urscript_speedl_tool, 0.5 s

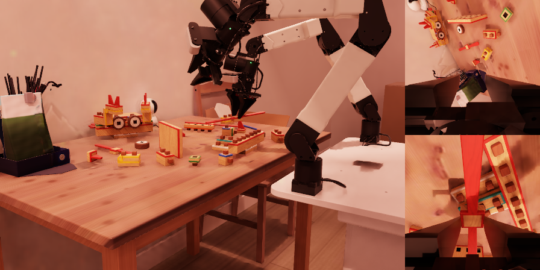R 122 220 1365, -24 96 -15, 54 0 -84, 30. L -23 63 1021, -55 65 53, 19 71 -68, 41. Camera 334, 0 21 98, 100 0 0

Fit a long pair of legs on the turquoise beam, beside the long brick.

speedl(in_tool([-0.023, 0.047, 0.041, -0.19, -0.06, -0.61]), a=5) # right
rq_move(201) # right
speedl(in_tool([0.000, 0.000, 0.000, 0.00, 0.00, 0.00]), a=5) # left
rq_move(139) # left
